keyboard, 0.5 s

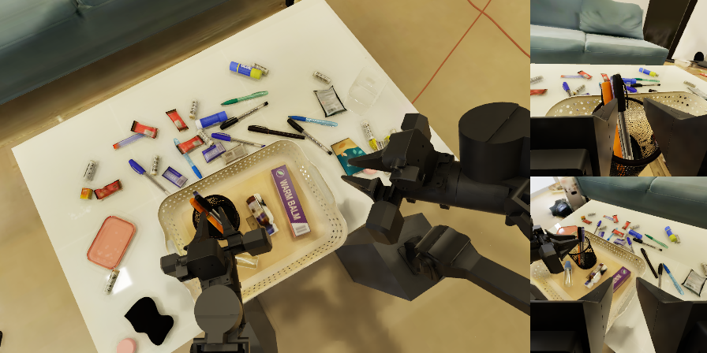R 139 429 123, -72 62 30, 44 7 90, 26. L -96 529 64, -22 27 94, 95 -15 26, 30. Camera 651, 0 97 26, 100 0 0

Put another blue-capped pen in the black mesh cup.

L> d1 r23 s6 k1 x3
